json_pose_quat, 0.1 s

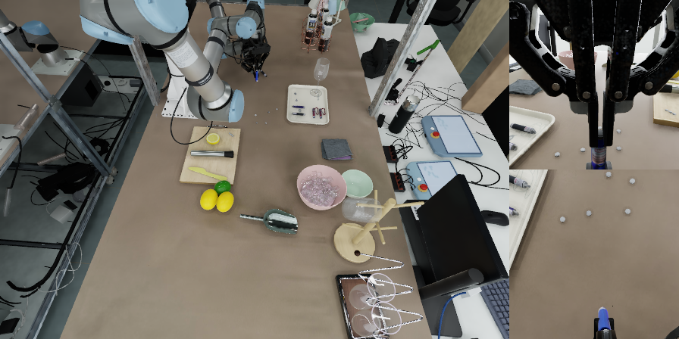R 352 86 174, 0 0 -100, -95 -32 0, 7. L 350 93 125, 31 -89 -34, -95 -33 0, 13. Camera 417 -1132 1011, -3 57 -82, 100 6 0
{"right": {"position": [0.352, 0.086, 0.174], "rotation": [0.000, -0.813, 0.582, -0.002], "gripper": 0.007}, "left": {"position": [0.350, 0.093, 0.125], "rotation": [0.333, 0.666, -0.476, 0.468], "gripper": 0.013}}

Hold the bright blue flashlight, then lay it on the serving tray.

{"right": {"position": [0.352, 0.086, 0.172], "gripper": 0.000}, "left": {"rotation": [0.333, 0.666, -0.475, 0.468], "gripper": 0.000}}
